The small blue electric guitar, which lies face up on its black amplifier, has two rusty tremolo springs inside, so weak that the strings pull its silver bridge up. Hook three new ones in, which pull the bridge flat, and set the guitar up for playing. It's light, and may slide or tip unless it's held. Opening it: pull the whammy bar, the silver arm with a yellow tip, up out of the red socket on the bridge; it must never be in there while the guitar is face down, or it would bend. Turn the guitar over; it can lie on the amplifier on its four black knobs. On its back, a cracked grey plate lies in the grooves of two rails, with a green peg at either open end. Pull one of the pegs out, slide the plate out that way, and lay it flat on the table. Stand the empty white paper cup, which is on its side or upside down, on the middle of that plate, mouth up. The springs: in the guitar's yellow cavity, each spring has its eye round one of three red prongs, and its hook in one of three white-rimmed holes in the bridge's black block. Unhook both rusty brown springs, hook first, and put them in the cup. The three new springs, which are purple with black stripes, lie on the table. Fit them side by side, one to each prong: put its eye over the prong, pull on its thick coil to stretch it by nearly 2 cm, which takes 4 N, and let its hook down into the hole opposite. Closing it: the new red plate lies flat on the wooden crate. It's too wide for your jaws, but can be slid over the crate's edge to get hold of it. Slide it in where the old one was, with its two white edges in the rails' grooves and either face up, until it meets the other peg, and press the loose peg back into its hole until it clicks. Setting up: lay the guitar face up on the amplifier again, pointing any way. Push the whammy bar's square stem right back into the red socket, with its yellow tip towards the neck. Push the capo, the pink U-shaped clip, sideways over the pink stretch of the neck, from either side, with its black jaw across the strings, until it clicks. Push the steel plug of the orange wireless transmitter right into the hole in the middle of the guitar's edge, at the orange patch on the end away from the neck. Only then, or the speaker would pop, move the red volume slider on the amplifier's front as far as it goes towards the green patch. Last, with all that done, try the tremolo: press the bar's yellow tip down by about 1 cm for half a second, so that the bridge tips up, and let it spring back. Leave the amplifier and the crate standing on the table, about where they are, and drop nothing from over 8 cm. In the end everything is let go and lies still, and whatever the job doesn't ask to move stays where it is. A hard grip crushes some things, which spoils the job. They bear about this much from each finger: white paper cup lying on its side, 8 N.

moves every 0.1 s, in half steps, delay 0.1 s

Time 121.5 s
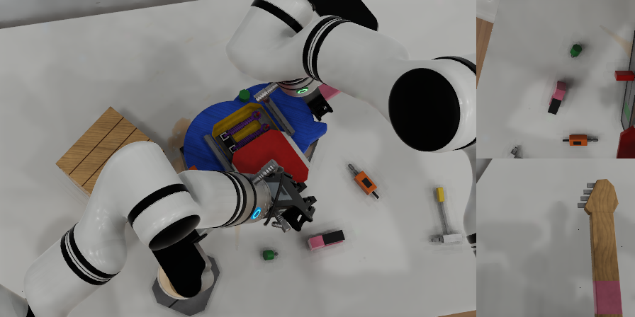C573 R528726338522596515555500417023e541617295 L522714301546586522446508584016e443664256

Le491486511
L495498506
L495500506
hold
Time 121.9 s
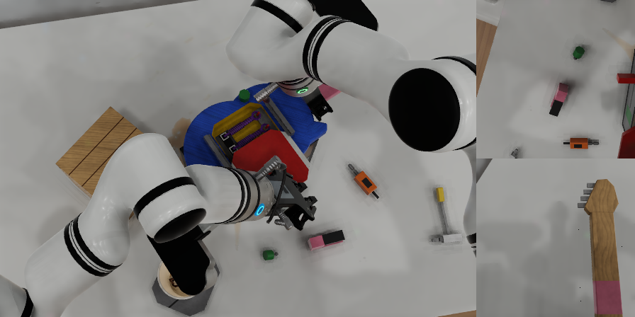C573 R528726338522596515555500417023e541617295 L522714301545587521445509583016e443662258

hold
hold
hold
hold
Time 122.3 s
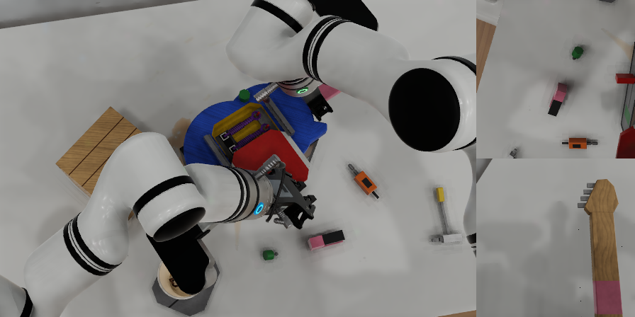C573 R528726338522596515555500417023e541617295 L522714301545587521445509583016e443662258

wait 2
L500510498
L502518498502498500500
L500522500
L502520498e480492502
L500514502e475482510
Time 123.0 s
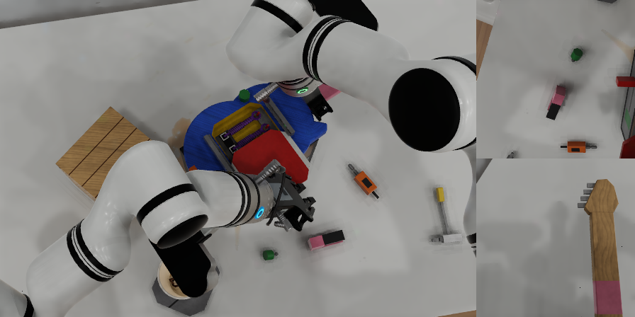C573 R528726338522596515555500417023e541617295 L523718300545587522445508583016e442663257

L493504511
L493502511
L495502508
L490500515e483482510
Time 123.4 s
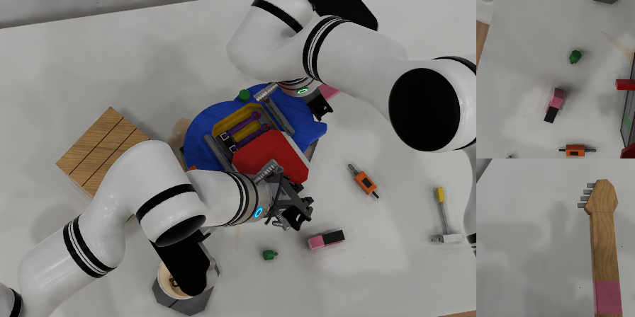C573 R528726338522596515555500417023e541617295 L522719302545587522444508583016e439661259

L486498523e479476512
L479496528
L482494524
L488494519
